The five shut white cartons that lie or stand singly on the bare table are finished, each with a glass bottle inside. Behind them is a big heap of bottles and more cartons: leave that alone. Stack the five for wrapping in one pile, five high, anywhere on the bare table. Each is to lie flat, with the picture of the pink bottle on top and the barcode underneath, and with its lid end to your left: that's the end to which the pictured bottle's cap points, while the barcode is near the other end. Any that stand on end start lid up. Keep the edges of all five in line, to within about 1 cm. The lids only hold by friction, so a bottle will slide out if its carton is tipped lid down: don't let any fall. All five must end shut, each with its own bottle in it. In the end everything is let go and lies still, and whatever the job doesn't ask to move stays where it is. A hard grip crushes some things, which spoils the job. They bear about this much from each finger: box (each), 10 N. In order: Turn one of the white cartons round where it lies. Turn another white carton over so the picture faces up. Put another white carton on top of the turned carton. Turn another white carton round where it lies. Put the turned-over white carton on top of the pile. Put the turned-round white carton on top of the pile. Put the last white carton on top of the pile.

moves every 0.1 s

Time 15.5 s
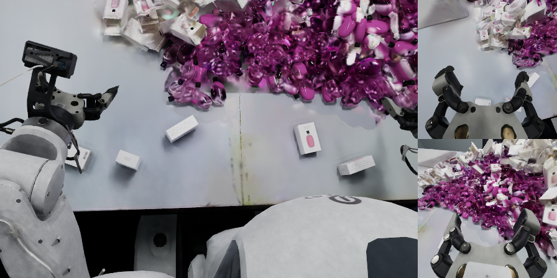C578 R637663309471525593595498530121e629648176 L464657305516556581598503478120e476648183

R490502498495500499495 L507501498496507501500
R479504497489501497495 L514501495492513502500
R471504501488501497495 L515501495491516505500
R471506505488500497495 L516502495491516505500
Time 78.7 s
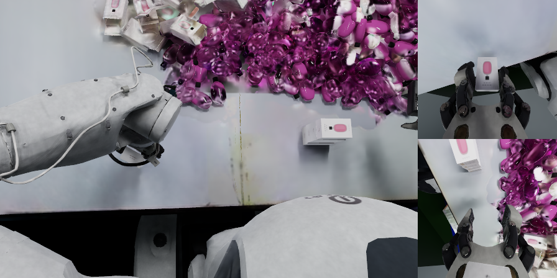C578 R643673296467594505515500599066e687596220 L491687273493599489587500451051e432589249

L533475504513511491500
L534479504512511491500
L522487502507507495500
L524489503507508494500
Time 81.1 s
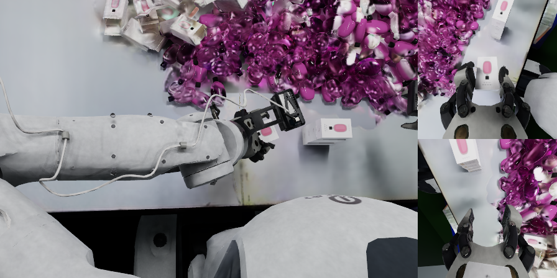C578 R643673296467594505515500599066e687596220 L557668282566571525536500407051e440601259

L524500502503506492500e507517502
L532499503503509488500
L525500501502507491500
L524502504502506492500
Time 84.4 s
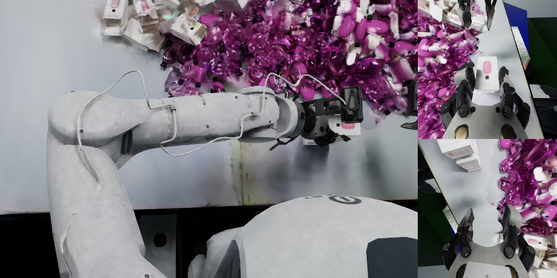C578 R643673296467594505515500599066e687596220 L607672287594533502502500400051e474625270

L505505500
L502506500
L501506499
L500507499
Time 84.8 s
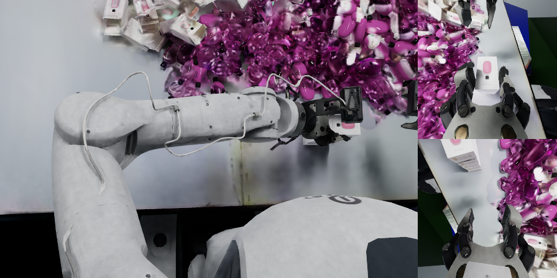C578 R643673296467594505515500599066e687596220 L607674287594533502502500400051e475626270

L500507499
L500505499
L500503499
hold
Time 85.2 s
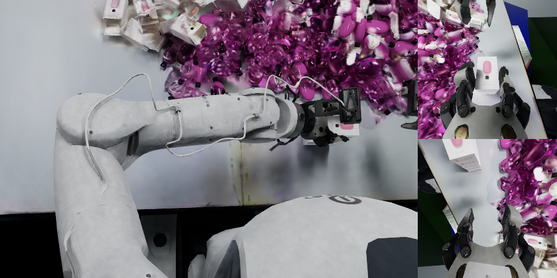C578 R643673296467594505515500599066e687596220 L608675287594533502502500400051e476626269

hold
hold
L500500499500500500515
L500500499500500500515
L499500499500500500510
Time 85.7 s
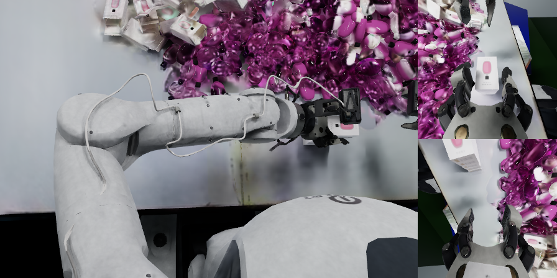C578 R643673296467594505515500599066e687596220 L608675287594533502502500400064e476626269

L499499500
L499486500
L500473501
L488461504
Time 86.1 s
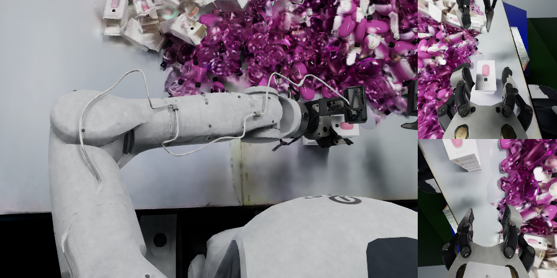C578 R643673296467594505515500599066e687596220 L607669286594533502502500400064e473624270

L475459506
L467471508
L466482506e467493488
L466490506e469496485
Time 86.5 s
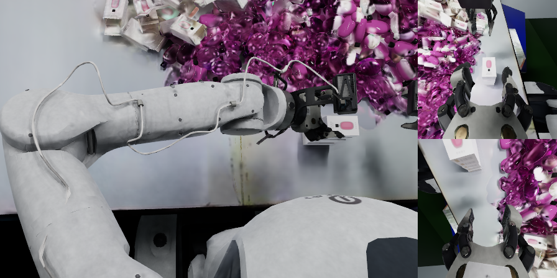C578 R643673296467594505515500599066e687596220 L594659289594533502502500400064e461618268

L468493506
L471496505
L475498505
L480497504
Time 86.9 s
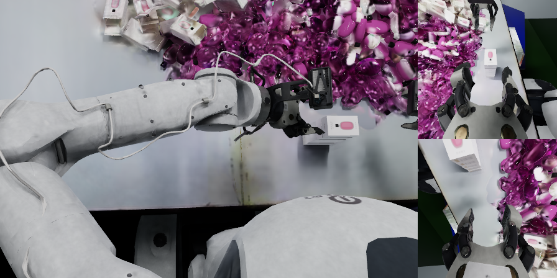C578 R643673296467594505515500599066e687596220 L583658290594533502502500400064e452616263

L486497503
L489498503
L490499503
L491499503
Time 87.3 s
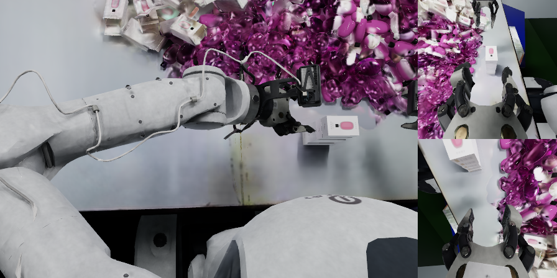C578 R643673296467594505515500599066e687596220 L578658291594533502502500400064e449614261

L493499502
L494499501e496502495
L494499501e496503495
L494500501
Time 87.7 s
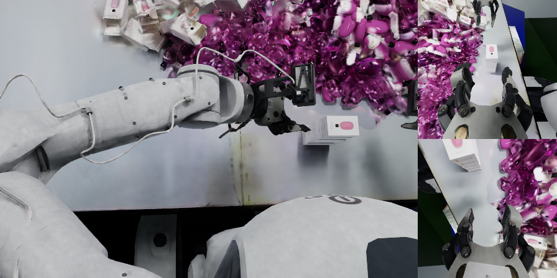C578 R643673296467594505515500599066e687596220 L576658291594533502502500400064e447615259

L494500501
L497499501
hold
hold
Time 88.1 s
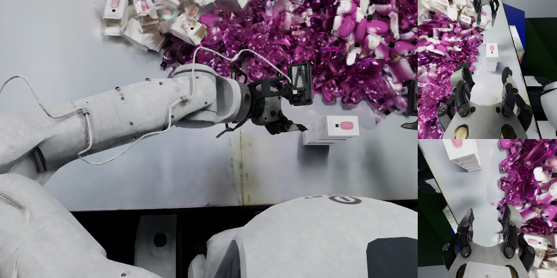C578 R643673296467594505515500599066e687596220 L575658291594533502502500400064e446614259

hold
hold
hold
hold
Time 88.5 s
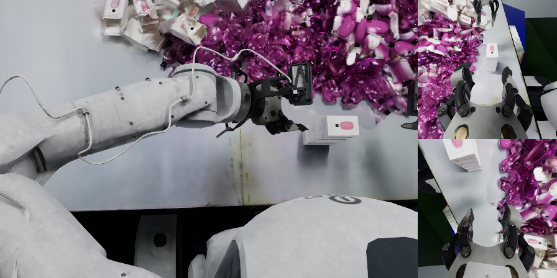C578 R643673296467594505515500599066e687596220 L575658291594533502502500400064e446614259

hold
hold
hold
hold
